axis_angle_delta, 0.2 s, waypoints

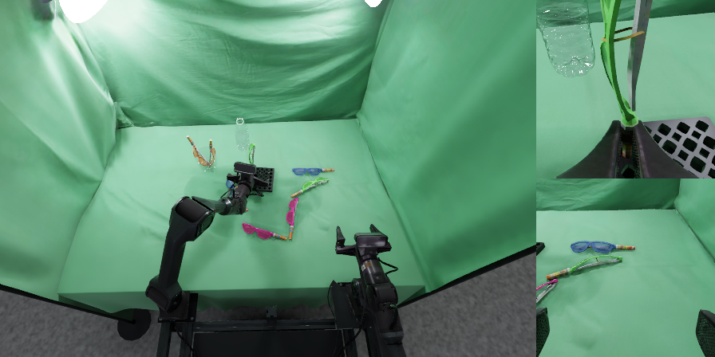R 176 -291 149, 94 5 -33, 4 -100 -2, 100. L 487 49 43, 90 -21 -37, -23 -97 -1, 9. Camera -170 -18 1026, 53 0 -85, -2 -100 -2

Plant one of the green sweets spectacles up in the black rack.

right position: 0.0 0.0 0.0
left position: -0.1 0.0 -0.3; rotation: 0.09 0.89 0.45 1.0; gripper: 0.0
